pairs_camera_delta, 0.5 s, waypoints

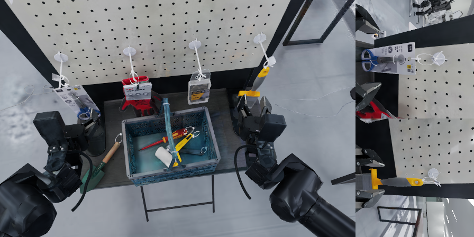R 220 -52 725, 9 -84 54, 99 10 -1, 48. L -287 -15 697, -17 -69 71, 98 -16 8, 94. Camera 920, 0 -42 -91

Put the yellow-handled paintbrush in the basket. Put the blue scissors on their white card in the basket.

R: position x=+13 y=-4 z=-1 rotation rx=+2.5 ry=+1.9 rz=-1.4 grip=+1 | L: position x=+3 y=-8 z=-7 rotation rx=+2.1 ry=+0.0 rz=-0.6 grip=+1
